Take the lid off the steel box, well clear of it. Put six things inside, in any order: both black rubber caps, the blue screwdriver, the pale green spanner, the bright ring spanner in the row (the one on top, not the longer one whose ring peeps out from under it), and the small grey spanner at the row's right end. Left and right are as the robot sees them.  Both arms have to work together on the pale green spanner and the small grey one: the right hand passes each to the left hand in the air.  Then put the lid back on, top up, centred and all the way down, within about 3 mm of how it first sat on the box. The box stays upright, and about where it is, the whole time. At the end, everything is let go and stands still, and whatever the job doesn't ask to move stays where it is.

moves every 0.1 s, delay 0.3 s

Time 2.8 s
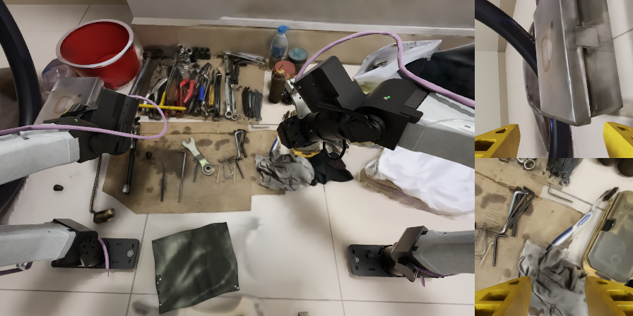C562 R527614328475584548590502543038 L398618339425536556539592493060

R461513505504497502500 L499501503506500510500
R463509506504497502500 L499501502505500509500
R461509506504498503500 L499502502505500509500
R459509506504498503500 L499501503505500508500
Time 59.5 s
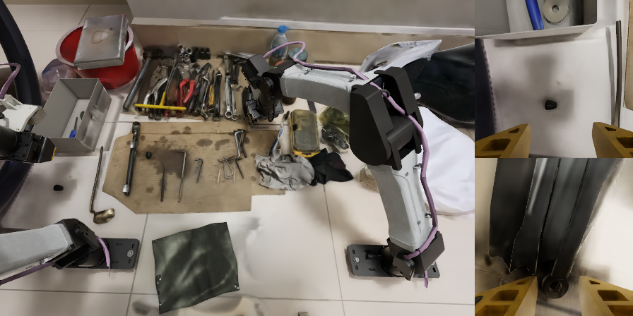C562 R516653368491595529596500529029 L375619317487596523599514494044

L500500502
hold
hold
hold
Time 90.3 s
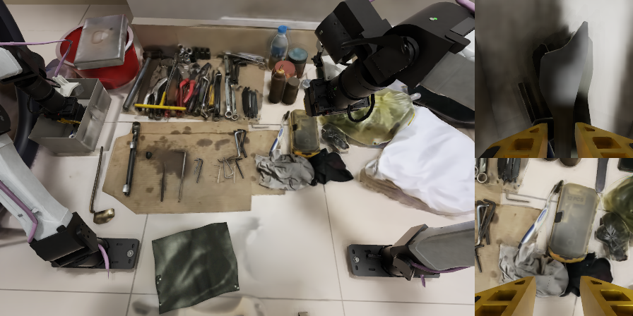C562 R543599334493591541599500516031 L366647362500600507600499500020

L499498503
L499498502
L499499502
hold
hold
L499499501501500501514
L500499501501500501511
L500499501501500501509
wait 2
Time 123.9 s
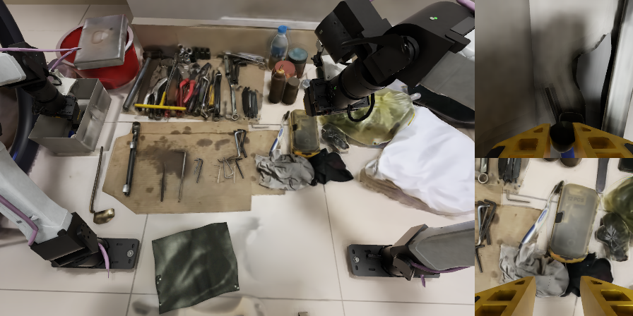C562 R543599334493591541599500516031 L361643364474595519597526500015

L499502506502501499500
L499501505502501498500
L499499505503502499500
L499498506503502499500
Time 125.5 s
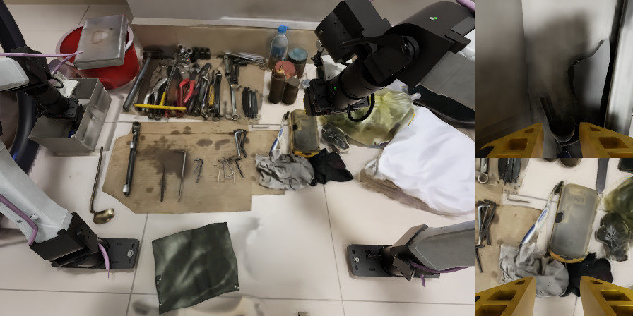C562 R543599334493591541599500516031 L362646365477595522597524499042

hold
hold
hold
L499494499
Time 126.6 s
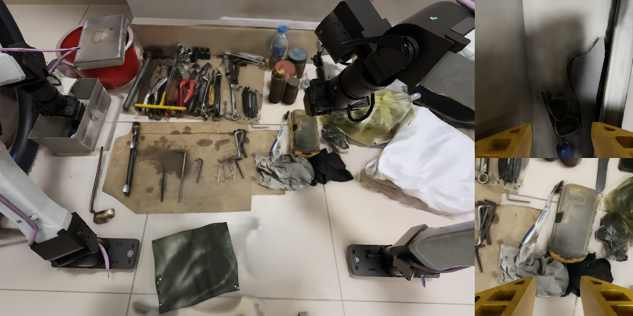C562 R543599334493591541599500516031 L362642365477595520597523499043

L541453501500502517500
L548471505499502519500
L535481503500500517500
L529485503501498519500
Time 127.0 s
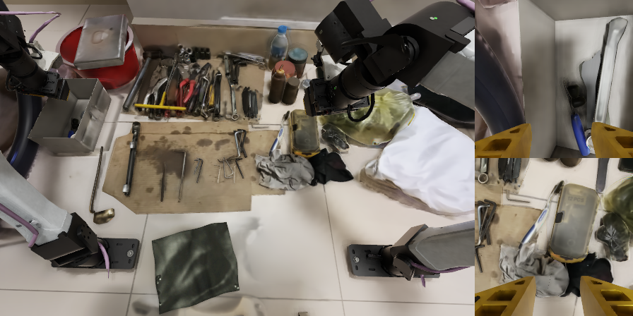C562 R543599334493591541599500516031 L367619368468592525594533499043

L528485504502497521500
L523486504503497519500
L529488507503499520500
L529490509503498521500
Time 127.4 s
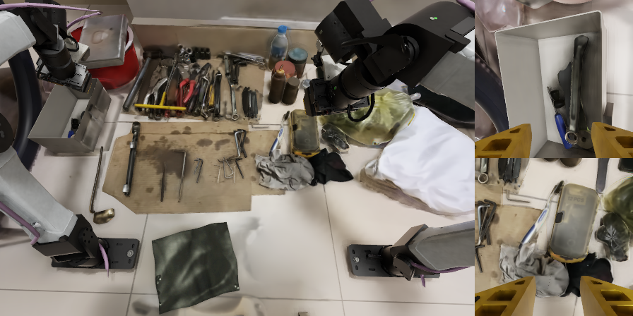C562 R543599334493591541599500516031 L380616372454585526587549495043

L524492509502498520500
L528491511503498521500
L529487511504498522500
L525485509504498520500
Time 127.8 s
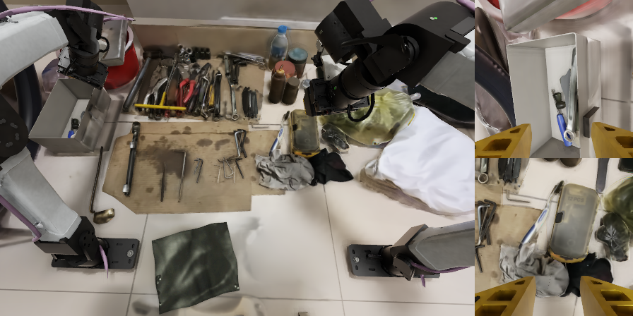C562 R543599334493591541599500516031 L392614375440575529577564494043

L528486511503499521500
L528487511503499523500
L522488509503499521500
L523492512502500523500
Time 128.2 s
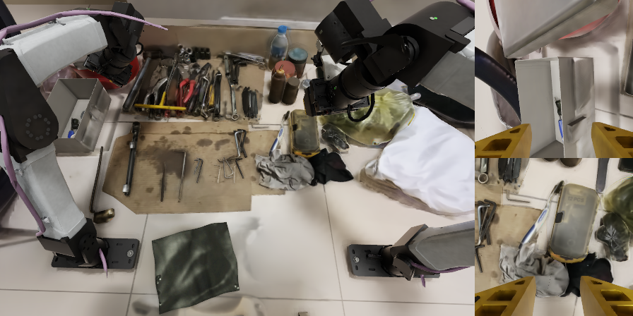C562 R543599334493591541599500516031 L403613380429562532565576495043

L522492516502500526500
L518495527503500529500
L514500528502501529500
L507499519501500524500
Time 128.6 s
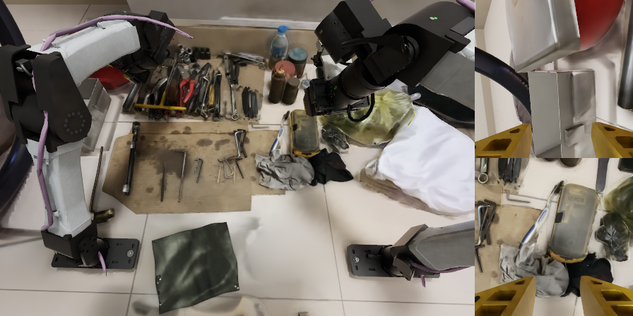C562 R543599334493591541599500516031 L411613387419547535549587498043

L501496516500500521500
L499493515500501519500
L499493515500501517500
L500497514499501515500
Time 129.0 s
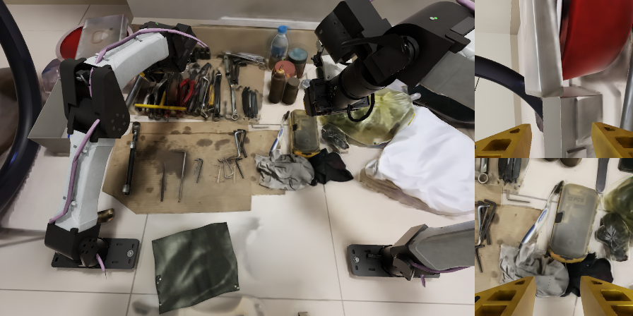C562 R543599334493591541599500516031 L416617395412530537533595500043

L501499511499501512500
L500499510499501510500
L499497508500501509500
L498496508500500509500
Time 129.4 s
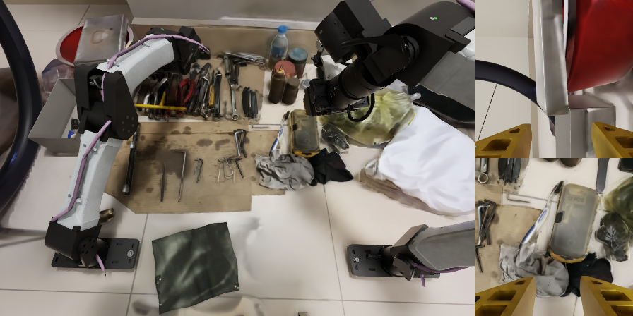C562 R543599334493591541599500516031 L416617400410519538521598500043

L497490507502500508500
L497481509505499507500
L497482508504499506500
L497477507505499505500
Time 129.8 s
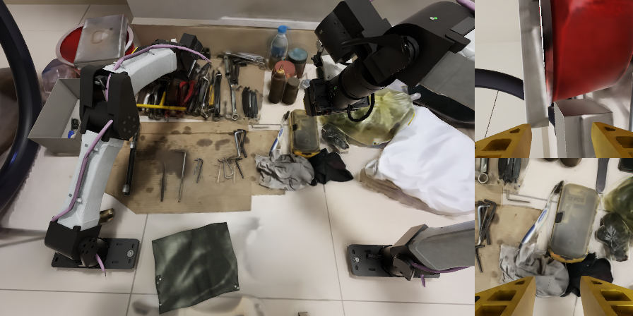C562 R543599334493591541599500516031 L416623403409514539514599497043

L498476504505499504500
L498476500504499503500
L498472500505499502500
L498469499506498501500
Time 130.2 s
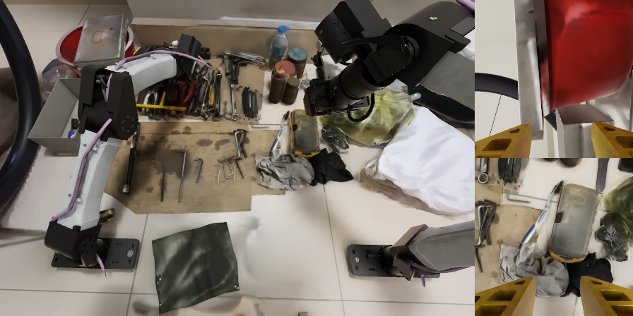C562 R543599334493591541599500516031 L416626405409510540509599495043

L498469498506498501500
L498474498505498501500
L499482499503499501500
L499492500
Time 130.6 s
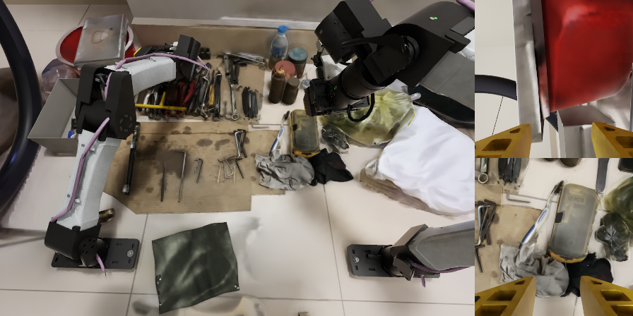C562 R543599334493591541599500516031 L416623405409509540508600497043

hold
L500505500
L500507499
L500506499
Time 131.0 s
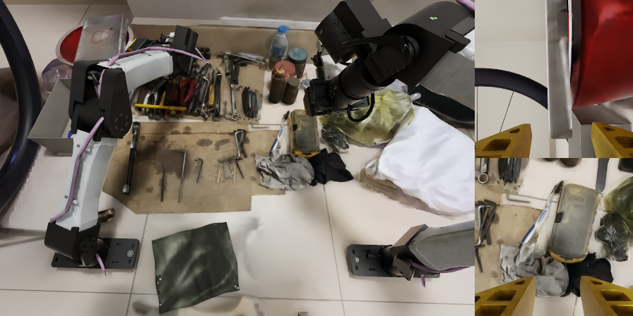C562 R543599334493591541599500516031 L416617405408507539508600501043

L500504499
L501502500
hold
hold
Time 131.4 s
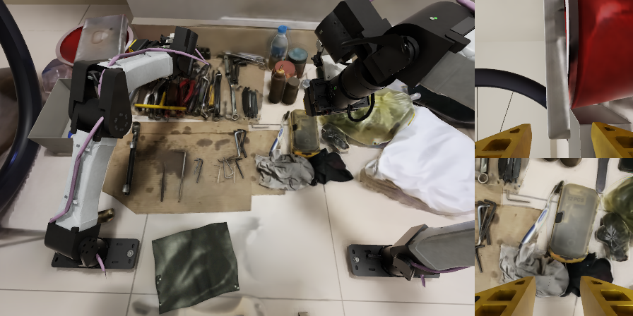C562 R543599334493591541599500516031 L415618405408506539507600500043

hold
L492500503500498499516
L485500505500497499516
L481501506501496499509
L484508505500497500500
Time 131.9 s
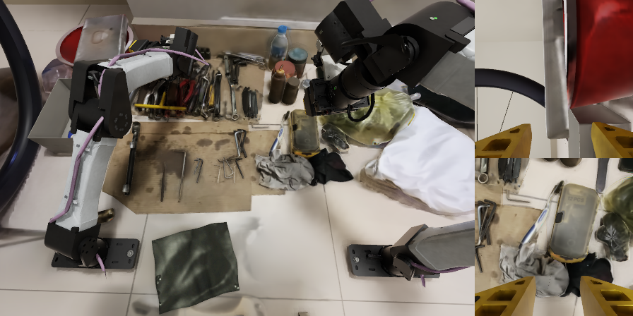C562 R543599334493591541599500516031 L415618405408507539507600499050

L488514504498498500500
L493515505
L494516505497499500500
L492516505497499500500
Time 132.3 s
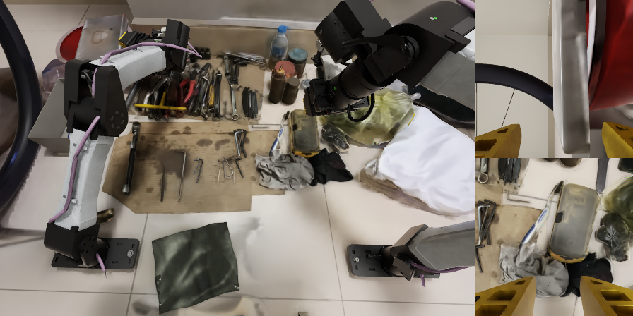C562 R543599334493591541599500516031 L410615406407506535508600503059

L491517506497499500500
L491518506496499500500
L493519507496499500500
L496519506497500500500
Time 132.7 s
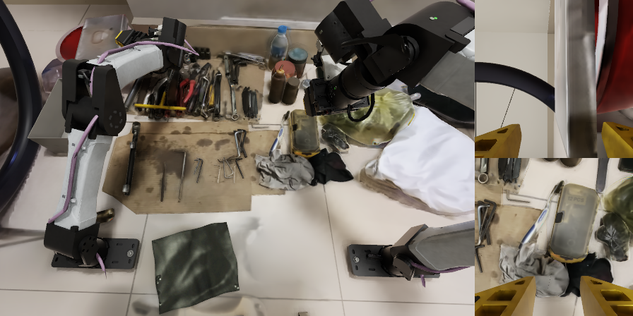C562 R543599334493591541599500516031 L407614407406506534508600504059

L498521505496500500500
L499524504495501501500
L500524504495501501500
L500524504495501501500
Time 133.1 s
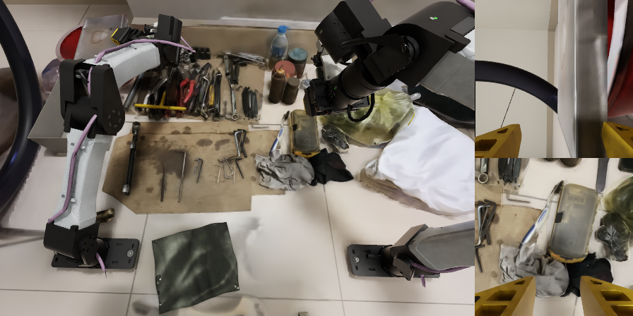C562 R543599334493591541599500516031 L405613408406506533508600505059

L500520503496501500500
L500518503497500500500
L500517502497500500500
L500512502
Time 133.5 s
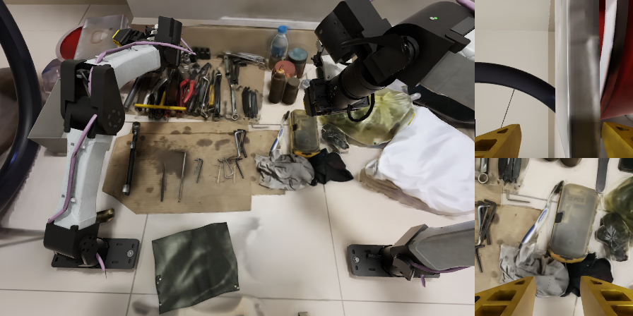C562 R543599334493591541599500516031 L405614408406506533508600504059

L500502500
L500494500
L500492501
L500493501
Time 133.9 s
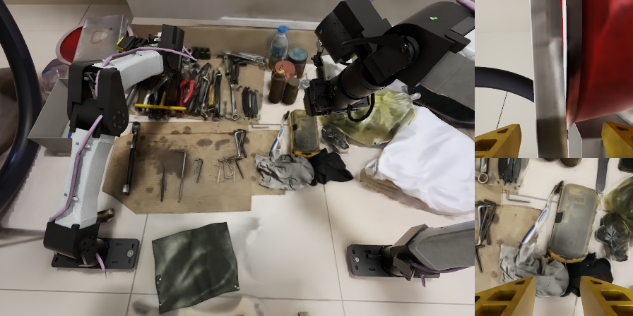C562 R543599334493591541599500516031 L405620408406507532507600499059

L500494500
L500497500
L500497499
L500497500
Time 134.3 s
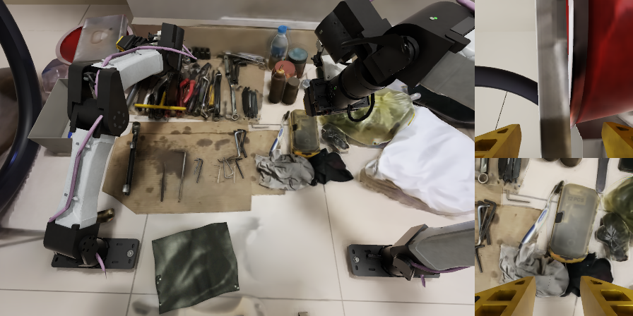C562 R543599334493591541599500516031 L405619409406507533507600501059

L500497500
L500497500
L499496500500500500460
L499494499500500500460
L499494499500500500460
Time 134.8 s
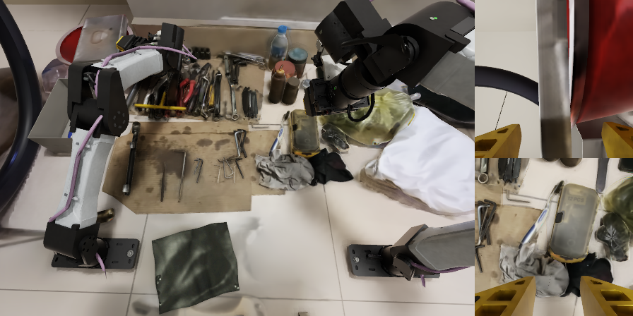C562 R543599334493591541599500516031 L405619408406507533507600501059

L499498500499501499478
L499498500500501499478
L499498500500501499478
hold
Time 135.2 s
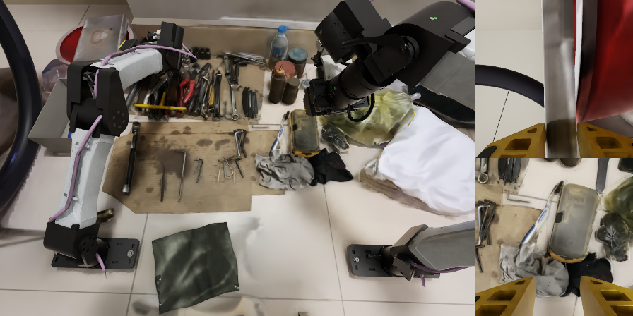C562 R543599334493591541599500516031 L405618408405506532507600501022

hold
hold
hold
hold
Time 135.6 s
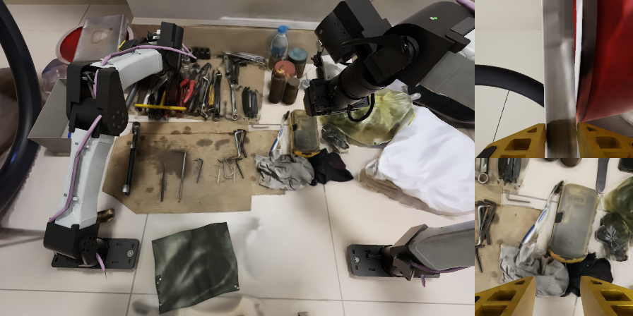C562 R543599334493591541599500516031 L405618408406506532507600501022

hold
hold
L500480501
L501462500
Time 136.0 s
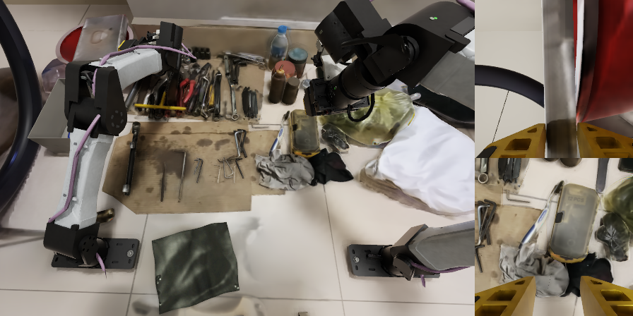C562 R543599334493591541599500516031 L405618408406507532507600501022

L499452493
L497447485
L494453475504499502490
L492464468505499503490
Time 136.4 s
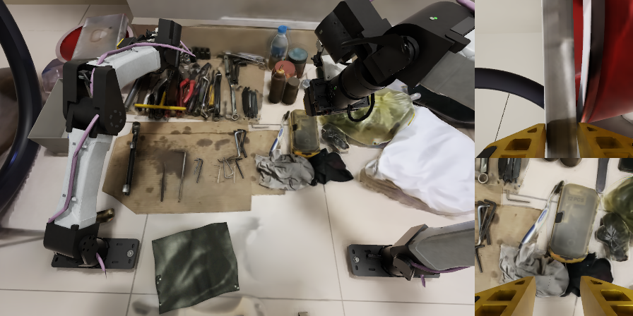C562 R543599334493591541599500516031 L404615409407510535510599497022

L490477465507499503490
L490483466509498503490
L489483465512498502490
L489480463513499501490
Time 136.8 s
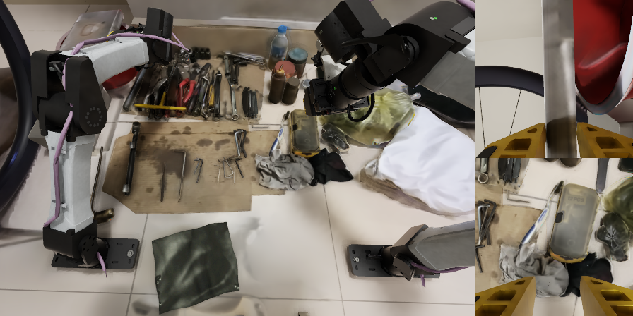C562 R543599334493591541599500516031 L402607399408512537509599492022

L492476472514498500490
L492474472515498499490
L491476470515498499490
L490483465512498500490
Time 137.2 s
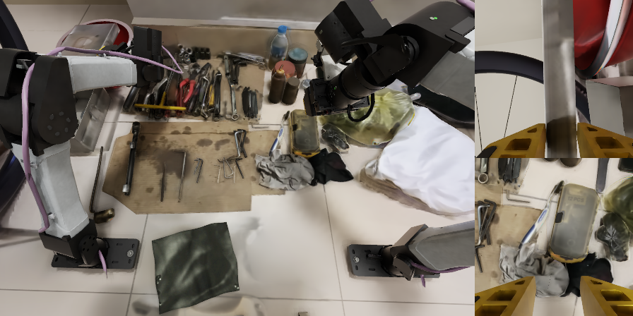C562 R543599334493591541599500516031 L398609388409511539507599489022

L488485463512498500490
L488484464512499499490
L488484461512499499490
L492483474512498499490
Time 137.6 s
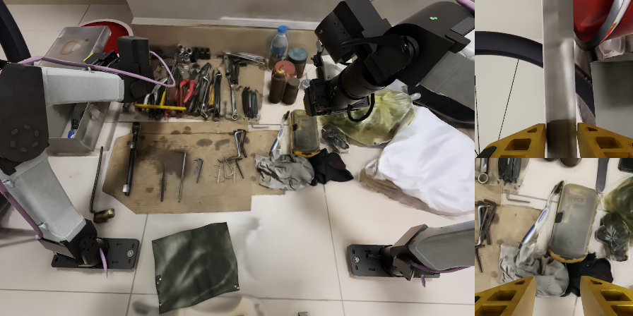C562 R543599334493591541599500516031 L395607376410510542508599493022

L492484474512498499490
L491487471512499499490
L488491461510500499490
L491488472510499499490
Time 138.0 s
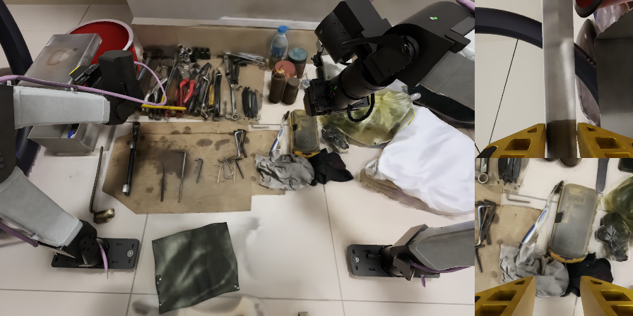C562 R543599334493591541599500516031 L391605365411509544508600496022

L491486474511499498490
L492488472511500498490
L489492462509500498490
L491492473509499499490
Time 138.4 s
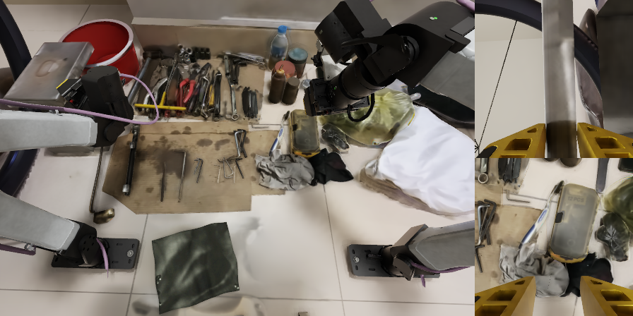C562 R543599334493591541599500516031 L387605354412508546508600497022

L493502480508499498490
L494514485506499498490
L496515488504499499490
L497515496505498499490
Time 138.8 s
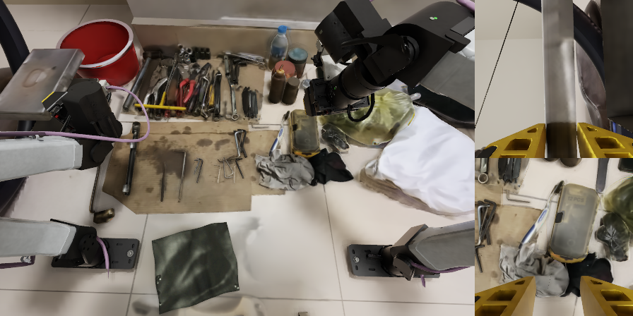C562 R543599334493591541599500516031 L384605343412508548508600500022

L500513505507498498490
L501515507506498498490
L501516507504498498490
L501511508505497498490
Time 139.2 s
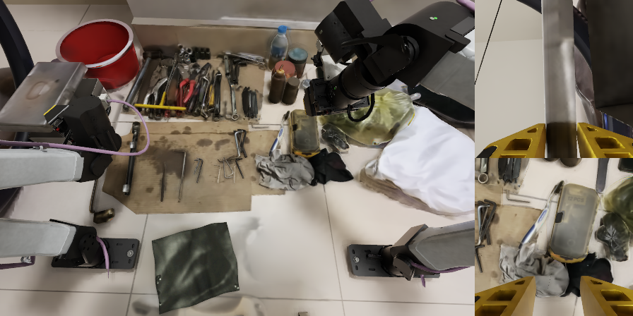C562 R543599334493591541599500516031 L383611340413509548508600495022

L501508509505497498490
L501503508506496498490
L502500509507496498490
L502500510507496498490
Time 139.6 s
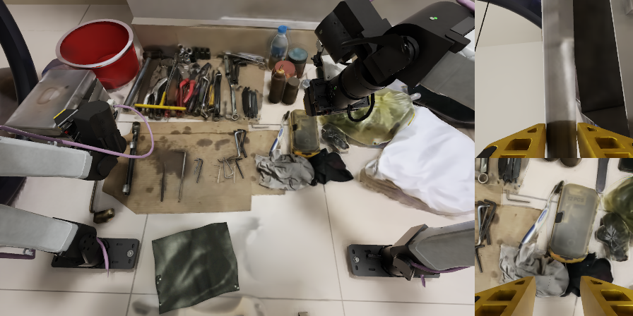C562 R543599334493591541599500516031 L383618341413512549508599490022

L502503510505496499490
L502505509504496499490
L502503508504496499490
L501501506504497499490
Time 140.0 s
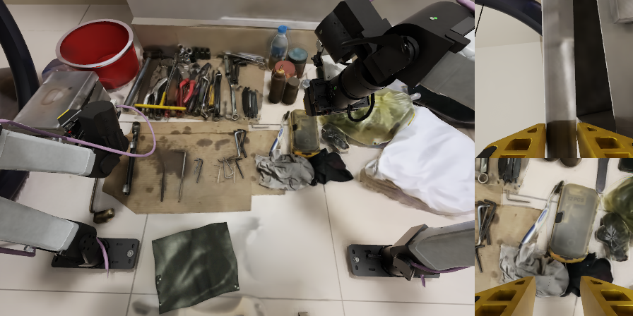C562 R543599334493591541599500516031 L384620342414513549509599490022

L501501504504497500490
L501501504503497500490
L501501504503497500490
L501500503503497500490
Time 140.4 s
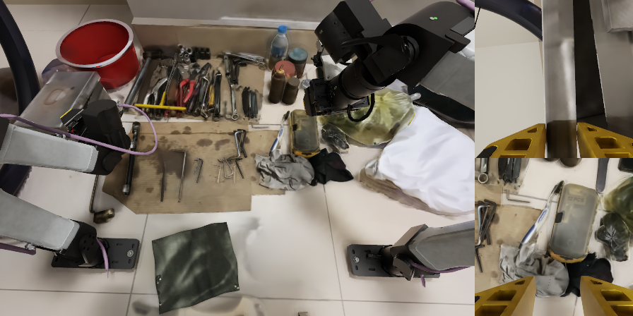C562 R543599334493591541599500516031 L384621344413513548510599490022

L501500502503497500490
L500499500502497501490
L500499499502498501490
L499498499
